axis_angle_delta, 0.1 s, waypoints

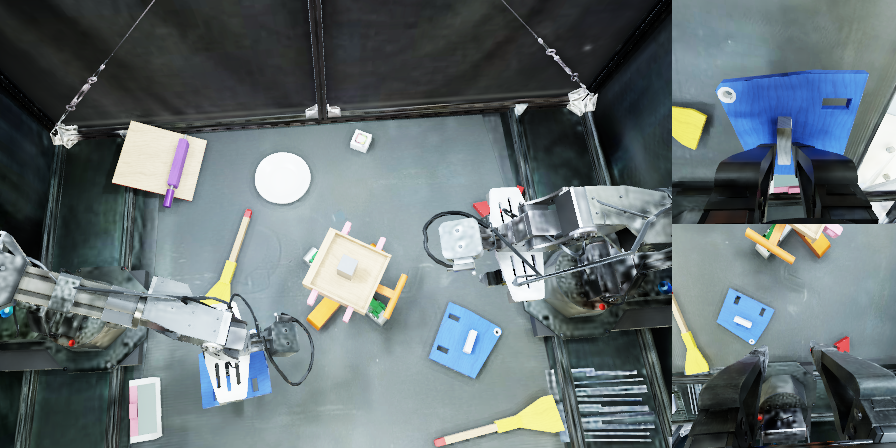R 2 -225 279, 1 23 -97, 100 3 2, 38. L -110 192 120, -15 13 -98, -98 -15 13, 11. Camera -160 -4 981, 32 -1 -95, -7 -100 -1

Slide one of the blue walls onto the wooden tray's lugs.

right position: -3.1 3.1 3.3; rotation: 0.44 -0.30 0.85 19.4; gripper: 3.8
left position: 0.1 -6.4 7.3; rotation: -0.71 0.10 -0.70 21.8; gripper: 0.0
